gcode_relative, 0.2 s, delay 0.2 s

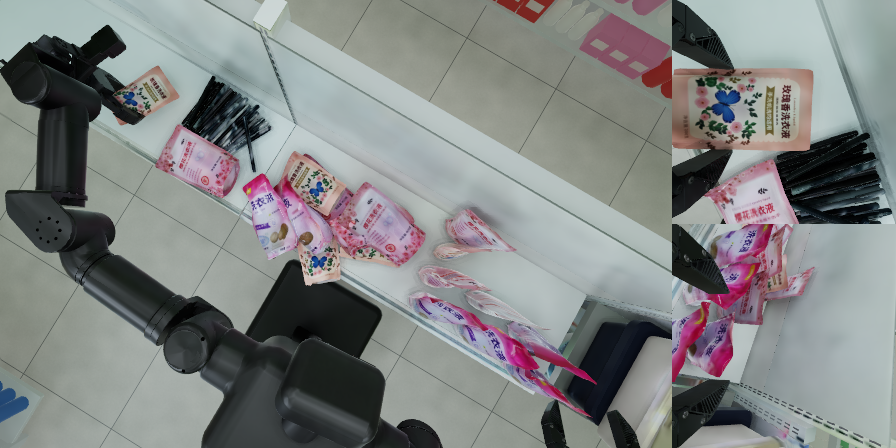R 267 -444 264, 77 29 -57, 37 -93 3, 103. L 322 735 59, 11 -11 -99, -40 -92 6, 97. Camera 265 93 989, 7 4 -100, 51 -86 0

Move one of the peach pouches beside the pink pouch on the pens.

T2 G91 G1 X0.1 Y-0.2 Z0.3 A0.1 B-0.2 C-0.1 S56.5
